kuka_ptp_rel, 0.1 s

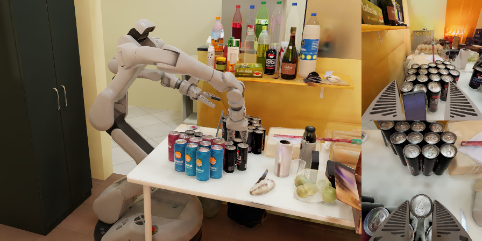R joints 52 -35 -125 -85 58 -22 46, 552 -46 122, 0 42 -91, 100 1 0, 58. L joints 127 -4 -9 -164 -4 18 -6, 347 268 218, 93 2 -36, 1 -100 -2, 119. Base. Camera 859 -1687 837, -33 88 -34, 94 35 0

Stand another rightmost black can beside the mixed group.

R: PTP_REL {A1 -0.05, A2 0.06, A3 0.01, A4 0.23, A5 -0.13, A6 0.14, A7 0.05}
R: GRIP(52.0)
L: GRIP(118.7)
